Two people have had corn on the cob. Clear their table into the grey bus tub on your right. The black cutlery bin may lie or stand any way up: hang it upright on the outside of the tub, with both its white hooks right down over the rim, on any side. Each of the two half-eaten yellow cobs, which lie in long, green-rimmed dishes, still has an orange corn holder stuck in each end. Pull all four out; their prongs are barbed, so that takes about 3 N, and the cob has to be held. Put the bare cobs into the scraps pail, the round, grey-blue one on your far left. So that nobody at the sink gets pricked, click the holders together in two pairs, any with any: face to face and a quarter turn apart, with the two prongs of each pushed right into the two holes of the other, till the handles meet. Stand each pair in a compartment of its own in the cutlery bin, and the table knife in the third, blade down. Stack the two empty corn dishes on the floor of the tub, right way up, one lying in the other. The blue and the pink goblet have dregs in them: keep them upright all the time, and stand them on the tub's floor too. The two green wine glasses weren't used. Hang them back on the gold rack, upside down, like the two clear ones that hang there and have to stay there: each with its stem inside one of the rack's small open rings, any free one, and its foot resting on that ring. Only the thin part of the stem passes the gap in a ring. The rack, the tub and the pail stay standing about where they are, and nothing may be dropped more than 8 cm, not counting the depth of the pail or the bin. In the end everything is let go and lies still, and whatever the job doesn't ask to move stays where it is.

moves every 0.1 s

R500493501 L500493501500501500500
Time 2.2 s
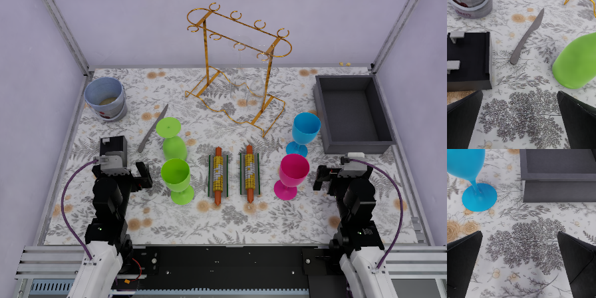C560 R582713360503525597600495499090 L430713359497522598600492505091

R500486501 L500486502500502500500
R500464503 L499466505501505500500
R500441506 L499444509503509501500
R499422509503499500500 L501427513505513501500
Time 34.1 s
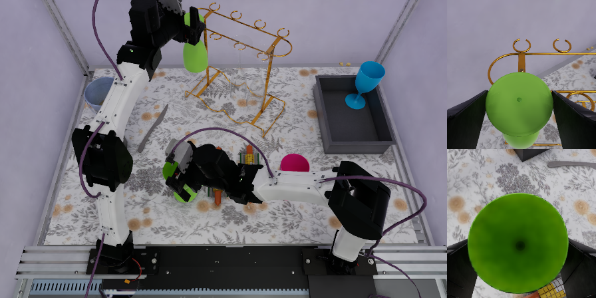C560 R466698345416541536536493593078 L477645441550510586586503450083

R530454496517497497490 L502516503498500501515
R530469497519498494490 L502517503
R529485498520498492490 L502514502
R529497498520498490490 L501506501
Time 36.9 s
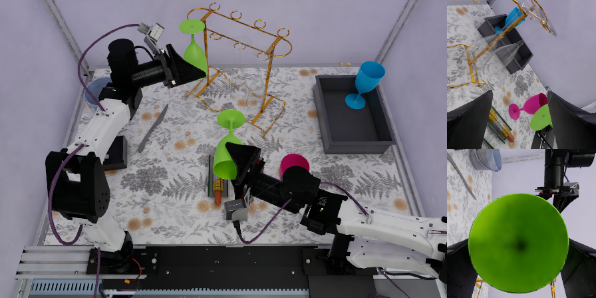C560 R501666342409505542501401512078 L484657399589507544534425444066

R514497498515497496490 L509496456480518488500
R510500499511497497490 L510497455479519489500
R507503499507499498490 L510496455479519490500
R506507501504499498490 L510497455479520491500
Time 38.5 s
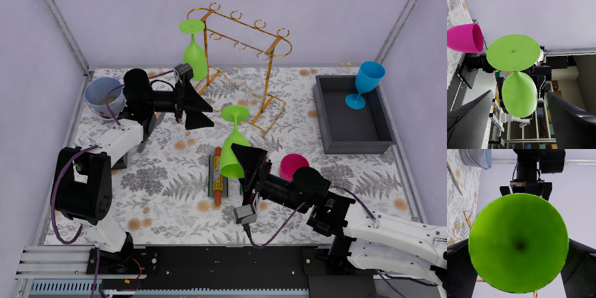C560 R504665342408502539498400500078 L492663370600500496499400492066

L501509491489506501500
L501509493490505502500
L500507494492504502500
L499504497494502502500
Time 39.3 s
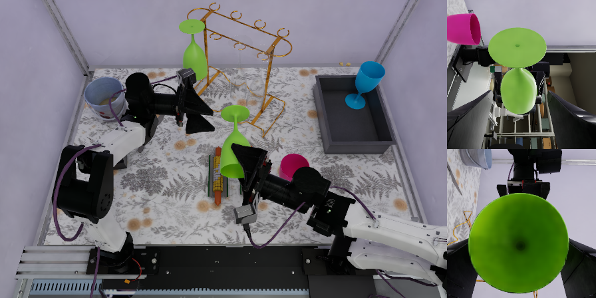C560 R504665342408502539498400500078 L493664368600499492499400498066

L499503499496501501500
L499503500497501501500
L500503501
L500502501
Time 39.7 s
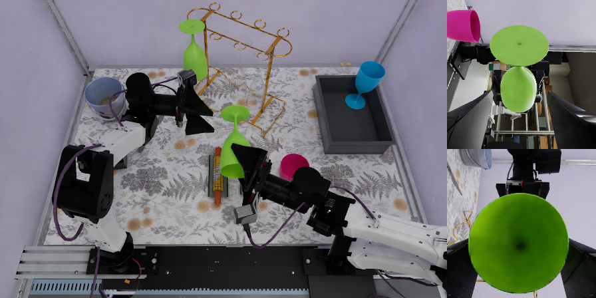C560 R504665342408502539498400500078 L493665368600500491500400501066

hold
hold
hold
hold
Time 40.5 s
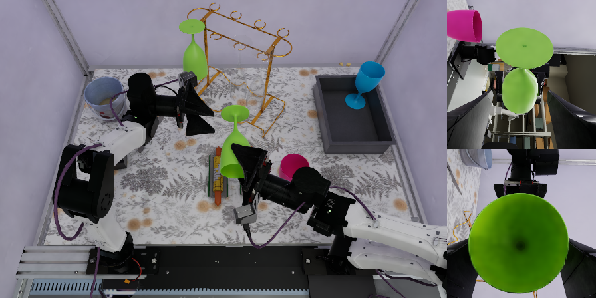C560 R504665342408502539498400500078 L493666368600501493501400504066

L522496495503482499500
L526492494505477499500
L524488496507476499500
L519488502507476499500
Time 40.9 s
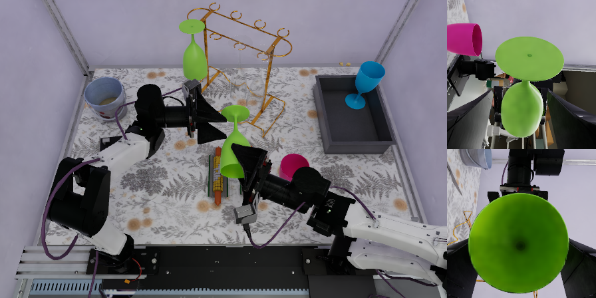C560 R504665342408502539498400500078 L501667365600501506501400504066

L514492506505478499470
L511495507504481499470
L509494506504484499479
L508492504504486498500
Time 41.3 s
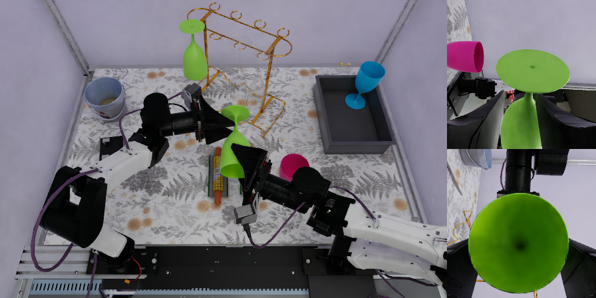C560 R504665342408502539498400500078 L506668365598502522502400503037

L506489502505487498500
L505489501505488498500
L505488500506489498500
L502488500505492498500
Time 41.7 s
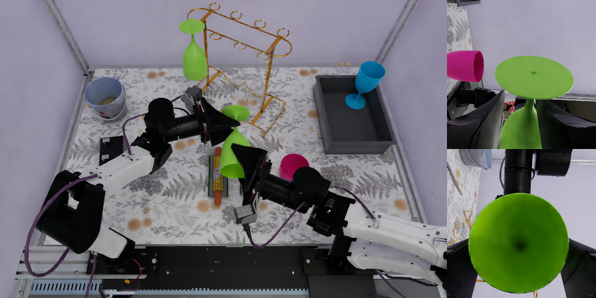C560 R504665342408502539498400500078 L508668365595503531502400503037

L500489500505494498500
L497489500505496498500
L497489499505497498500
L497488497505498498500
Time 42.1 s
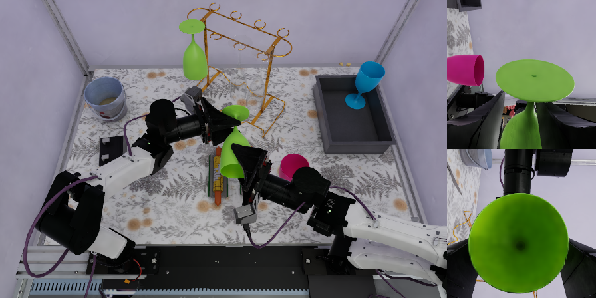C560 R504665342408502539498400500078 L509668366594503534502400503037

L497488497505498498500
L498489497504498498500
L499491498503499498500
L500496499
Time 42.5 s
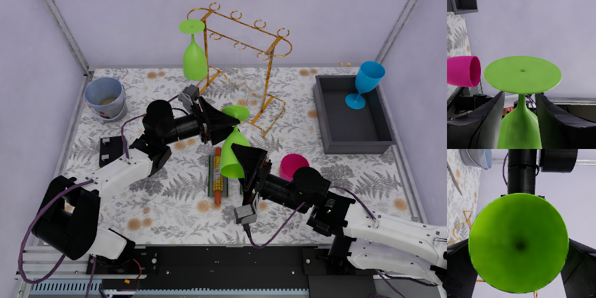C560 R504665342408502539498400500078 L508665365593501536501400500037

hold
hold
hold
hold
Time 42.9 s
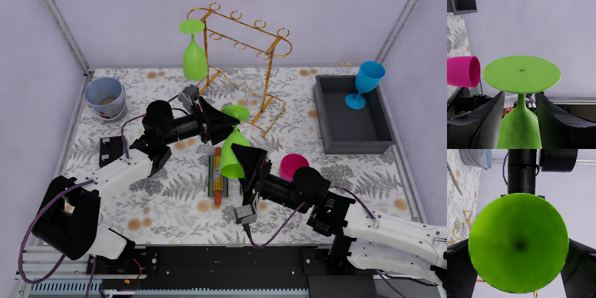C560 R504665342408502539498400500078 L508665365593500536501400499037

hold
hold
hold
hold
hold
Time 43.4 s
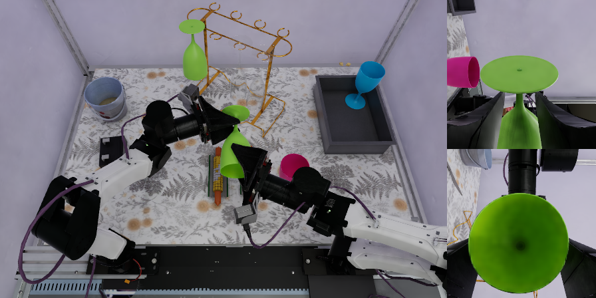C560 R504665342408502539498400500078 L508665365593499536500400498037

L500502501499500500464
L500502501499500500464
L500501501499500500478
L501501500499500500491
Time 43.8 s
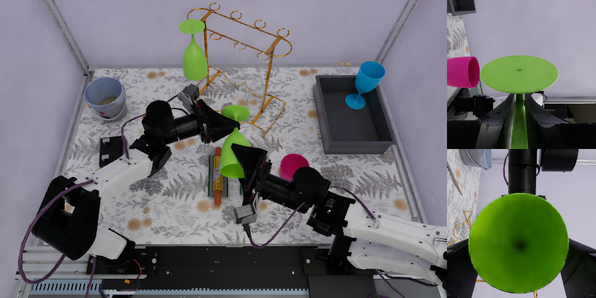C560 R504666342408502539498400500078 L508665365593499536500400498011

L500501500499500500491
L500502500499500500491
L500501500
L501501500
L500501501
L500501501
R500500500500500500514 L500501500
R500500500500500500513 L501501500
R500500500500500500512
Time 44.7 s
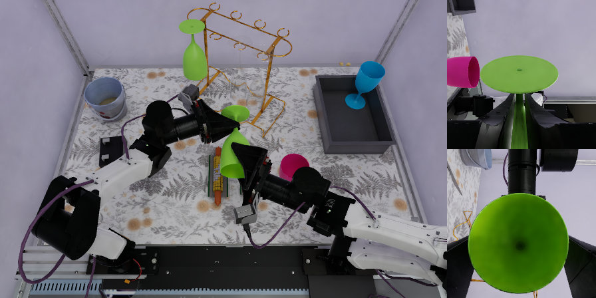C560 R504666342408502539498400500089 L508665365593500536500400498011

hold
hold
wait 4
R507500497
R514500493
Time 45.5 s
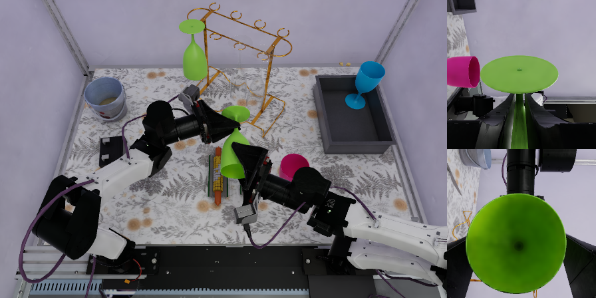C560 R505665342408501539498400499090 L509665365593500536500400499011

R527502488499501500500
R536506484
R537508485497501498500
R534511491492504499500 L497499503504499502491
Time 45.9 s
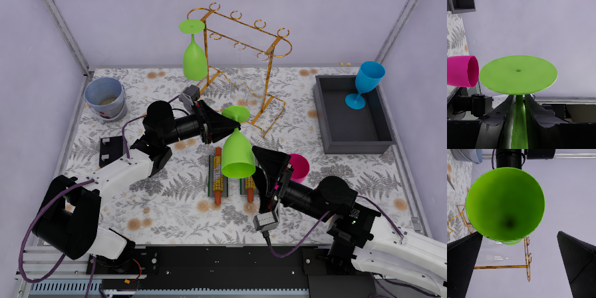C560 R516660337409494541504400496090 L509665365593500536500400500011

R529518497486506500500 L494498505506498503491
R522526506478508501500 L488495511512495506491
R518531514473511502500 L483491515517492508491
R517529519470514504500 L477485520522489510491
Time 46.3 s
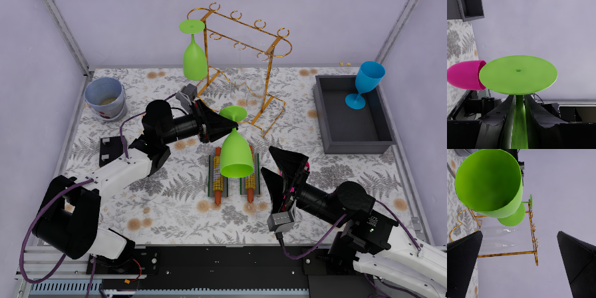C560 R524662337411496546509401509090 L506668368592503539506400493011

R518523518470515506500 L474476521526488511491
R519517516471516509500 L474469521529488511491
R521510515472517511500 L473468521530488512491
R521508513472518512500 L473472521529488512491
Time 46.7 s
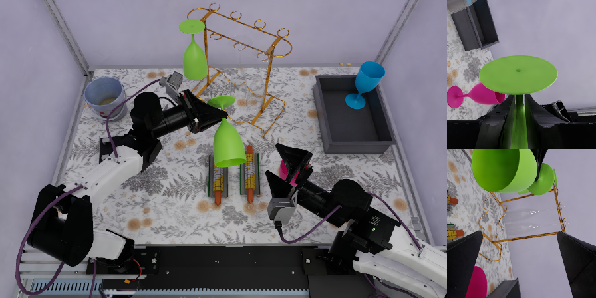C560 R528667341418504557517407531090 L499663374587503550519406473011

R522508513472518512500 L473476521528488513491
R522510511472518512500 L474475522528488513491
R522513510472518512500 L475473522529488513491
R521516508472518512500 L478472523530488513491
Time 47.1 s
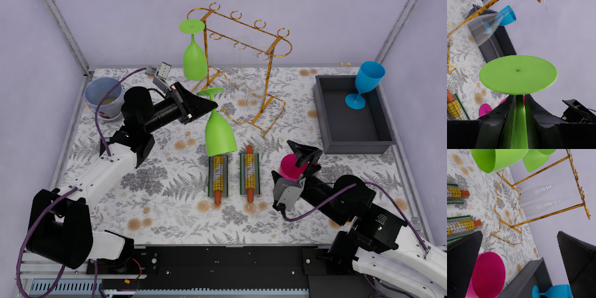C560 R533669344426509566531417546090 L493662380581502558532415458011

R521516506472518511500 L480473524531487513491
R521516505473518511500 L483474526531487513491
R521516503473518512500 L485474529532487512491
R521518501473518512500 L486473533533487512491
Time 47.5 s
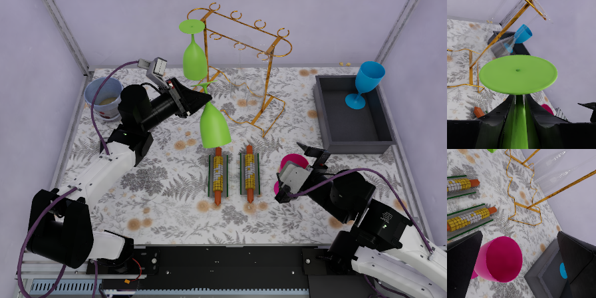C560 R539674345436520574548436559090 L489661386574498567549434444011

R521519499473517512500 L486474536532487512491
R521519497473517512500 L486475536532486512491
R520519496473517512500 L486473535533486512491
R518520492473516512500 L486471534534486512491
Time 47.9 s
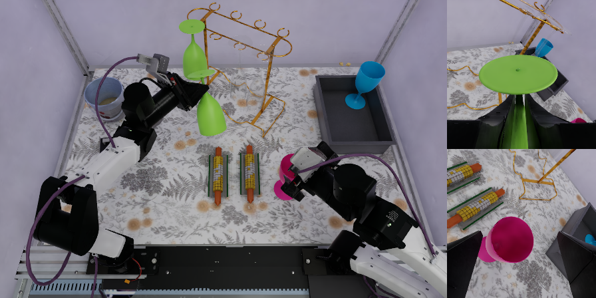C560 R546678346447531579565455562090 L486661396568492573563454437011

R516521490472515512500 L486469534534486512491
R515523488472514512500 L486469534534486511491
R515523487472514513500 L486468534534486511491
R514523485473513513500 L487467532532487510491
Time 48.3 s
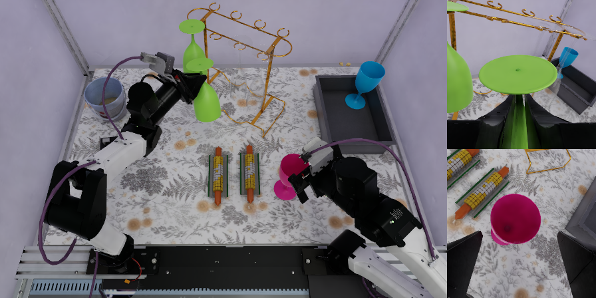C560 R552685345456545578578477558090 L484662405562482577573478436011

R512522483474512513500 L489467531530488509491
R507517484479509510500 L496466527525491506491
R502512486483506508500 L501468523520493503491
R499506489488503506500 L503471517515495501491
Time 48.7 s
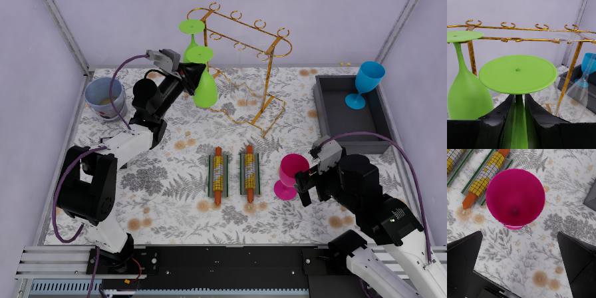C560 R556690341459555573585493552090 L484659413558474577579495439011

R499502492492502504500 L505474512512497500491
R499499495495501503500 L506476510509498499491
R498498496496500502500 L508477508508499499491
R498497497497500502500 L508479508507499499491
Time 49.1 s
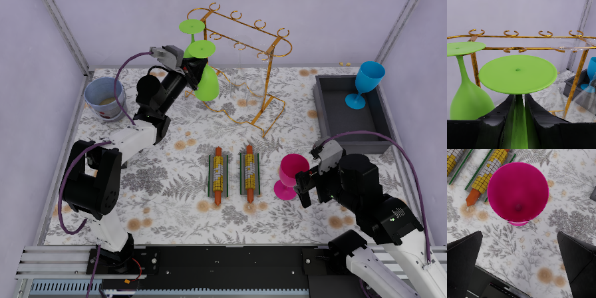C560 R556691340459557571585497552090 L486658417557471577580497440011

R499497497 L507481507507499499491
R499497498 L506482508506499499491
L506482508506499499491
L504482506506499499491
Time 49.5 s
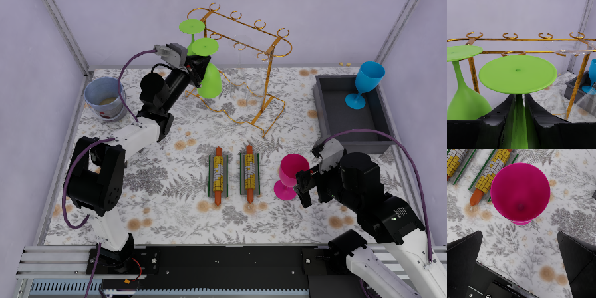C560 R555690340458557570586499552090 L487658419557470577580498440011

L503482503506499499491
L501483501505499499491
L501482501505499499491
L501483501505499499491
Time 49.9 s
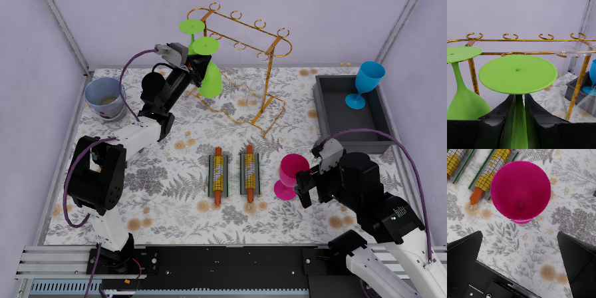C560 R555691340458558570586499552090 L488657419556470577580498441011

L501482501505500499491
L501485501505500499491
L500490500503500499491
L500497500
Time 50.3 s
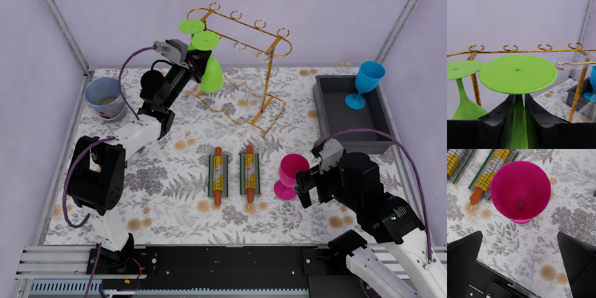C560 R555691340458558570586499552090 L488653419556466576581500441011

hold
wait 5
R499501502 L500500501
R499503503 L500500502500500501491
R497507505 L499500504
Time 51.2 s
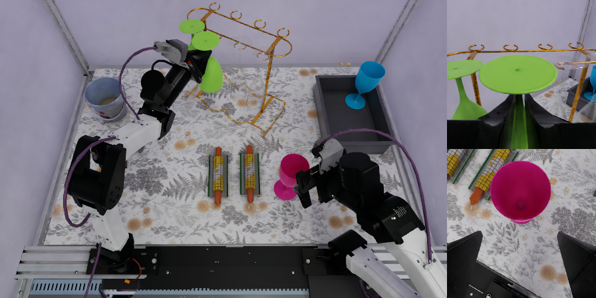C560 R555690340458558570586499552090 L488653420556466576581500441011

R495512508502500500500 L499500507501500502491
R492518512 L498501509
R490525515501499500500 L498503510500500503491
R488525518 L499504510500500503491
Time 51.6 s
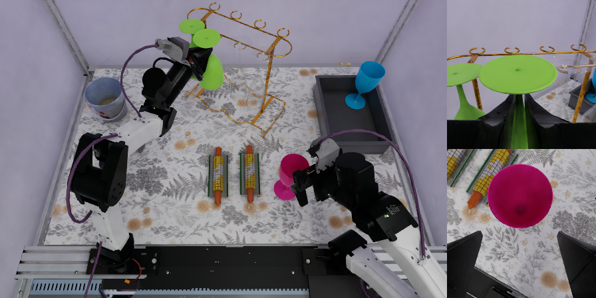C560 R554694342458557570586499552090 L489653422556465575581502441011

R487524520 L498504510500500504491
R486520521 L499504509499500503491
R487517519 L500506508499500503491
R489512515503499501500 L500507506498500503491
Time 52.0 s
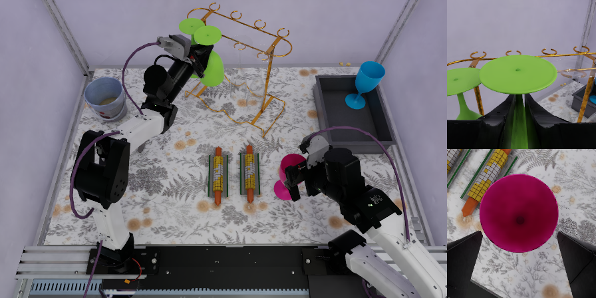C560 R551699347458558570586499552090 L489652424556465575581503441011

R490510512503499501500 L501508505498500502491
R492510510 L502508505497500502491
R492511509 L503507505497501502491
R493511506 L503506504497501502491
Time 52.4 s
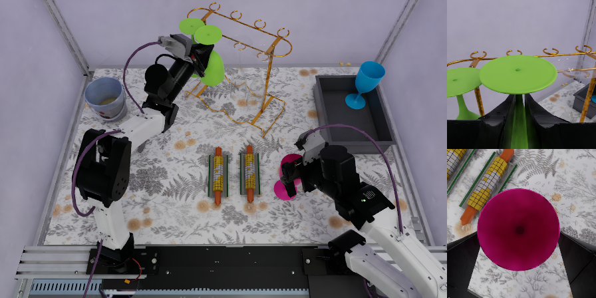C560 R549701351458556571586499552090 L489652425556465575581504442011

R494512506 L503507504497501502491
R494513505 L504508505497501502491
R495513504 L504508505497501502491
R495512503 L504508505497501502491
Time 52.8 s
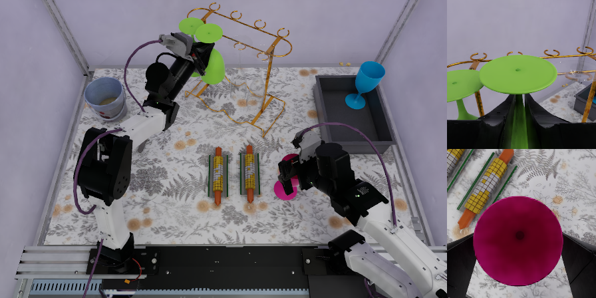C560 R548703353458557570586499552090 L490652426556464575581504442011

R496510502 L503508504497500502491
R497510501 L503507503497500502491
R498510499 L502507502497500502491
R498510498 L502507502497501502491
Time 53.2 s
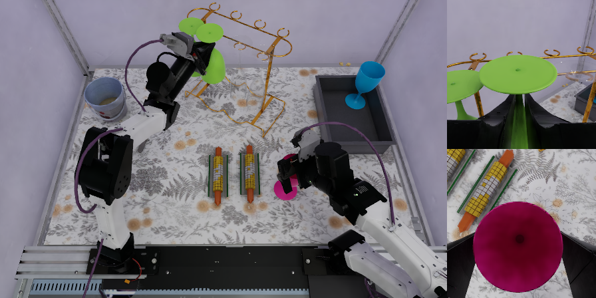C560 R547703354458556571586499552090 L490652426556464575581504441011

R498510497 L501507502497500502491
R498510497 L501507502497500502491
R499509497 L501507501497500502491
R500504499 L501506501
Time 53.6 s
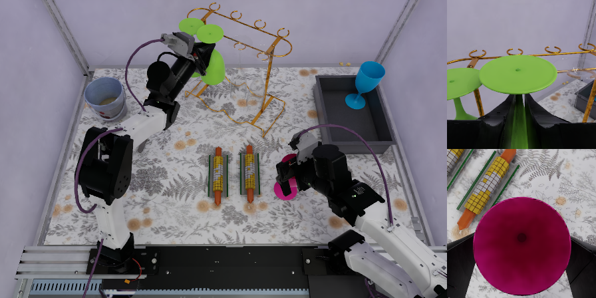C560 R547705353457557570585499553090 L490654427556467576581504442011

L501503500
hold
hold
hold
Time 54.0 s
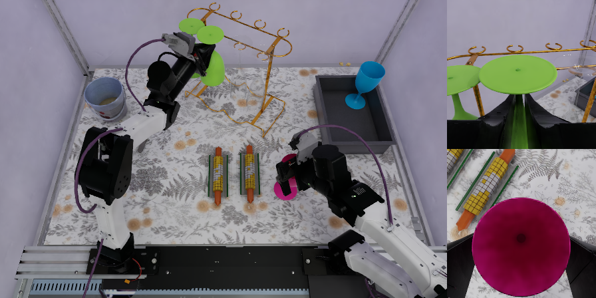C560 R547705353458557570585499552090 L491655427556468576581504442011

L500498499
L500498499
L500498499
L500498499
L500498499
L500498499
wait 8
L500499500
L501499501
L503498503501501499491
L504498505
L505499507
L506502508500502499491
L505505508
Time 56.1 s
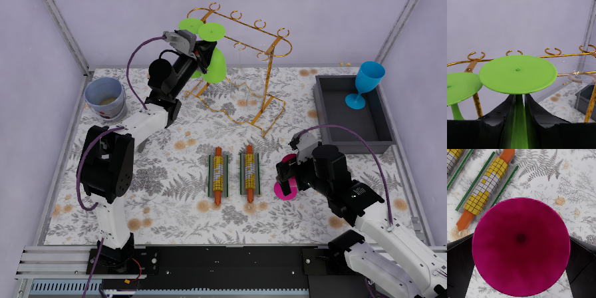C560 R547705353458557571585499552090 L492653428557466575581504441011

L504505507
L503504505
L502504503
L502504503
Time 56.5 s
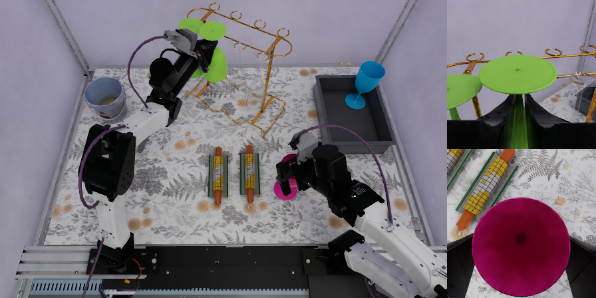C560 R547705353458557571585499552090 L492653429557466575580505441011

L501505503
L501505503
L501505502
L501504502
hold
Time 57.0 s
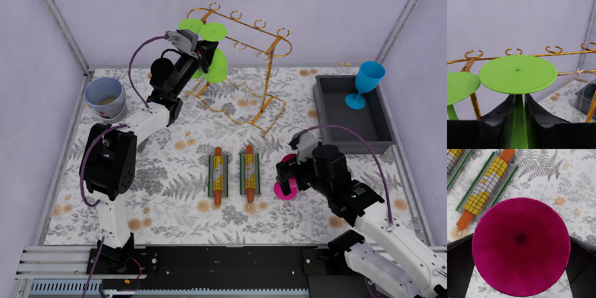C560 R547705353458557570585499552090 L492654430557467575580504440011

hold
hold
hold
R500501500500500500469
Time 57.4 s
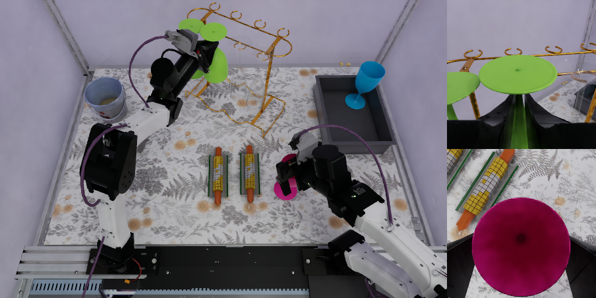C560 R547705353458557570585499552086 L493654430557467575580503440011

R500501500500500500469 L500499501
R500500500500500500478 L502500503
R500500500500500500482 L503502506
R500500500500500500482 L503506506
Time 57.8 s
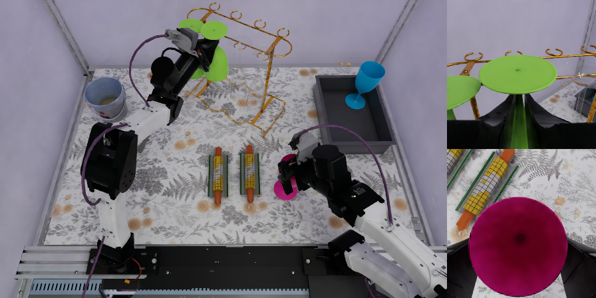C560 R547705353458557570585499552078 L493654431557466575580504440011

R500501500500500500482 L503509505499499501491
R500493500 L502508502
R500486500 L502505501
R500471500 L501503500500500501521
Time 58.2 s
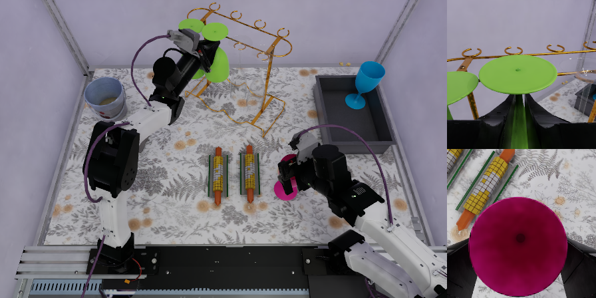C560 R547705353458558570585499552078 L494656432558467575580503440011

R500456500 L501503500500500501521
R499447503 L501503500500499501519
R499445503 L500503500
R500450502 L500504500
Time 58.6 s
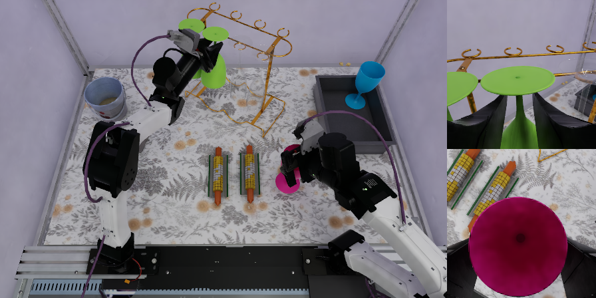C560 R547691354457556571585499552078 L494655431558467575580503440030

R501452500 L501504500
R502464500 L500504500
R508468509499503500490 L500504500
R515471517499506500490 L499504501
